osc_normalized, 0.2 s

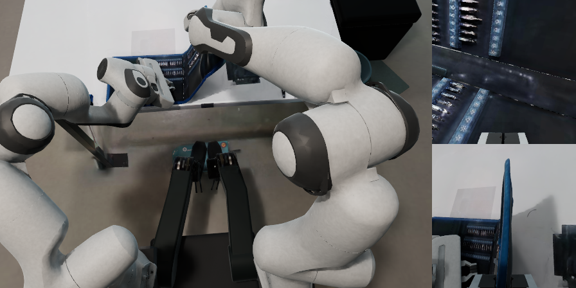R 657 -77 253, 33 32 -89, 12 -95 -30, 10. L 630 87 17, 21 -63 -75, -95 -32 1, 2. Camera 2 -49 983, 37 -2 -93, -8 -100 -1

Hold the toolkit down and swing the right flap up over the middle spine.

[0.012, 0.277, 0.078, -0.209, 0.011, 0.005, 1.00, -0.001, -0.001, -0.007, 0.000, 0.000, 0.000, 1.00]
